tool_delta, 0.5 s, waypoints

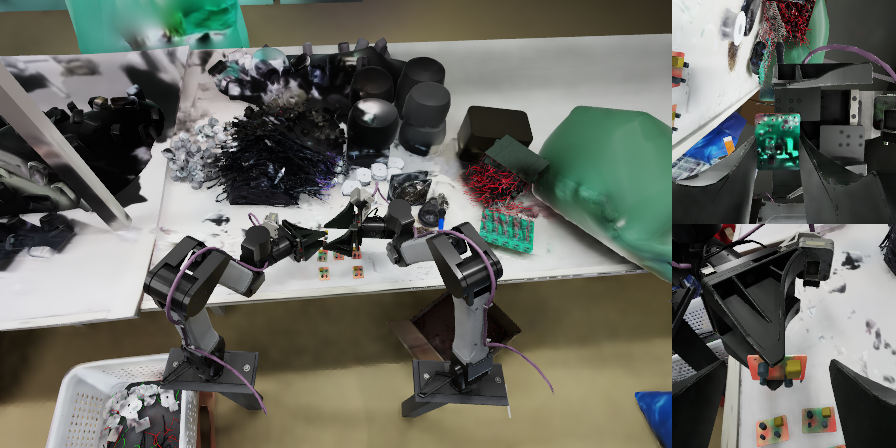R -4 861 498, -100 -1 4, 3 26 96, 77. L -22 870 495, 77 18 61, 1 -96 27, 30. Camera 1003, 2 85 53, 100 -2 0

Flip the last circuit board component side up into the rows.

R500500500500500500440 L500501500499500501490
